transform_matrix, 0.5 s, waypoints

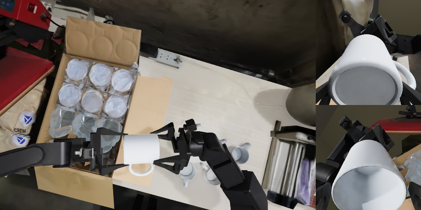R 337 20 489, -26 95 17, 69 31 -66, 98. L 311 105 503, 27 -95 -17, -96 -28 1, 81. Camera 375 20 1127, 13 4 -99, 24 -97 0
right matrix: 0.678 0.689 -0.257 0.337 0.049 0.307 0.951 0.020 0.734 -0.657 0.174 0.489; gripper: 0.098
left matrix: 0.058 -0.960 0.274 0.311 -0.162 -0.279 -0.946 0.105 0.985 0.010 -0.172 0.503; gripper: 0.081

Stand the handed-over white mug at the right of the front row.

right matrix: 0.675 0.688 -0.267 0.331 0.053 0.315 0.948 0.035 0.736 -0.654 0.176 0.494; gripper: 0.100
left gripper: 0.068
